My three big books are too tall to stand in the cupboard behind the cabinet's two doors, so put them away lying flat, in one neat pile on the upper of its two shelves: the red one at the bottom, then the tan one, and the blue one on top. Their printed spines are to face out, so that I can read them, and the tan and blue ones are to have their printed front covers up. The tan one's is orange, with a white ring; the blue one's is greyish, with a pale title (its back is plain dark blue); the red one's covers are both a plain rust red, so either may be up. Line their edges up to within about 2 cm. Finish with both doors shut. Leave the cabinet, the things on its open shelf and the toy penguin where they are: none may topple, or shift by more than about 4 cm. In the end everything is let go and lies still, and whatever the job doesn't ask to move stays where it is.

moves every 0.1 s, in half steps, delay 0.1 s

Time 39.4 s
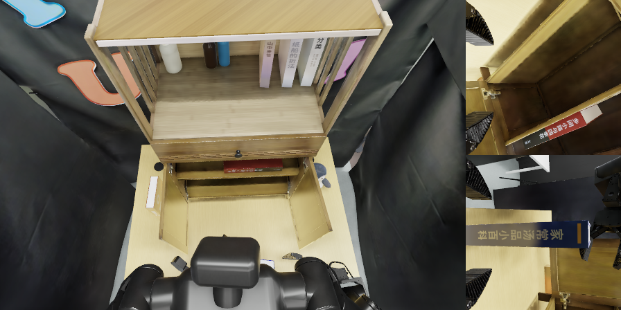C564 R543828267404525510511500599086e591751224 L478791294540530587552415506084e387742205

L446524455495502518500
L444522457495502518500
L444520461497502518500
L444522461497502518500
L442522461497502518500e476460497
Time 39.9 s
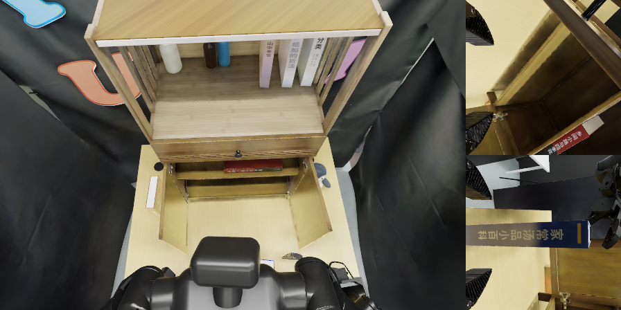C564 R543828267404525510511500599086e591751224 L465796283536538585564424506084e379732205

L440522465495502518500e476460499
L437520469495502518500
L435518475497504518500
L435518477497504520500
L433518479497504520500
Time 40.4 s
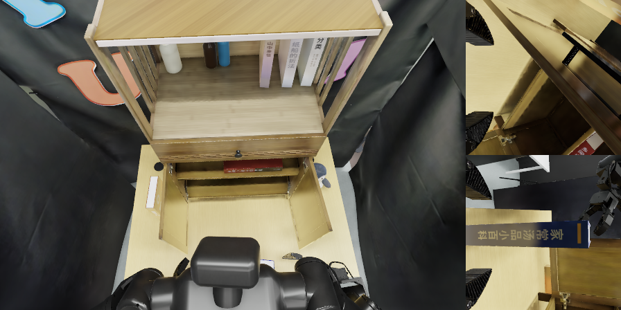C564 R543828267404525510511500599086e591751224 L449800276531545583576435507084e372722208

L433518483497504518500
L430518489497504520500
L430516493499504522500
L432514501499504520500
L430514505497504520500
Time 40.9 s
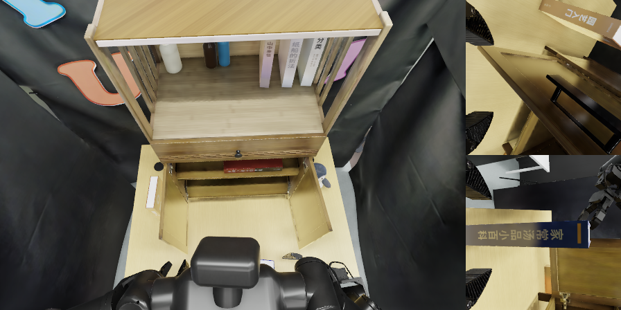C564 R543828267404525510511500599086e591751224 L432804272526552582586449505084e366715215

L431512513499504522500
L433512519499504522500e484476531
L436510529501502522500
L438512533501502522500
L446508541501504520500
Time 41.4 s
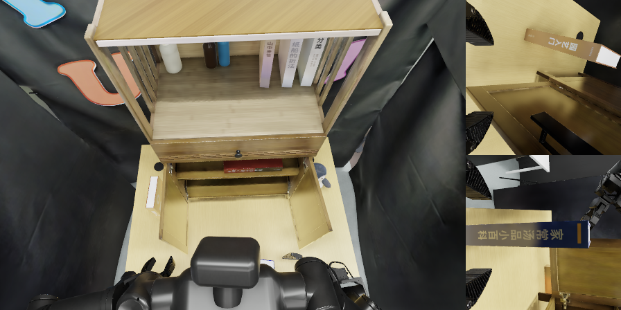C564 R543828267404525510511500599086e591751224 L415807277517557581594467503084e361709224

L449508550501502520500
L457506558501502520500
L461506562501502520500
L467502568503502518500
L471502569505502518500
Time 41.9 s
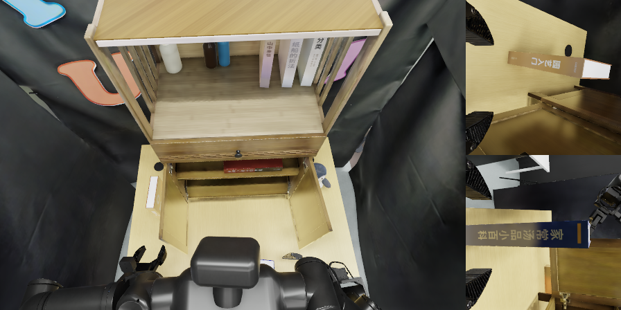C564 R543828267404525510511500599086e591751224 L403810290508559580599484501084e359705234

L476504571505500516500
L476504571503500514500
L486500545502500508500
L492502540502500506500
L492510542502500506500
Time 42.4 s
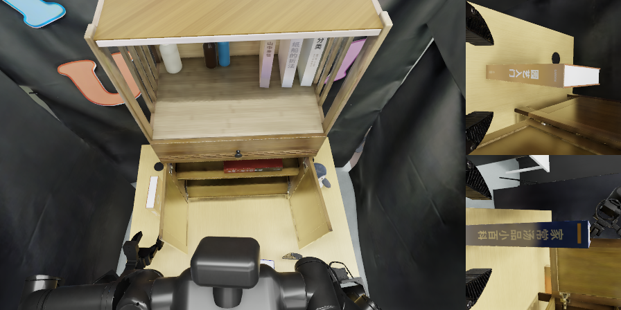C564 R543828267404525510511500599086e591751224 L398811304502558581600496500084e359705237

L492506546504500506500
L493504528
L497506522
L497512520
L497510522
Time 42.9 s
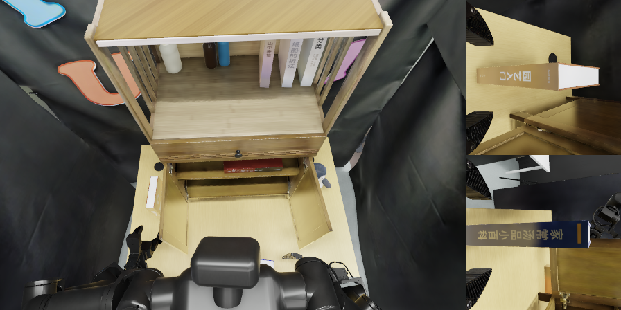C564 R543828267404525510511500599086e591751224 L397813311501558582600499499084e359708234

L497508518
L497506516
L497506514
L497506512
L497506512
